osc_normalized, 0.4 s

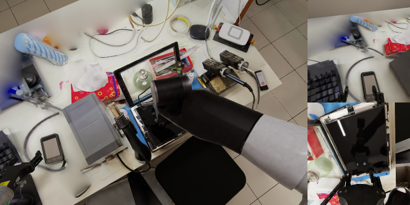R 437 -275 78, 0 6 -100, -99 12 0, 52. L 430 175 89, 62 -10 -78, -11 -99 5, 69. Camera 325 -200 756, 22 -11 -97, -32 -95 3

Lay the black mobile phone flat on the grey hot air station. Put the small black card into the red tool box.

[-0.003, 0.024, -0.042, -0.019, 0.005, 0.120, -0.46, -0.026, -0.122, -0.090, 0.016, -0.010, 0.065, -1.00]
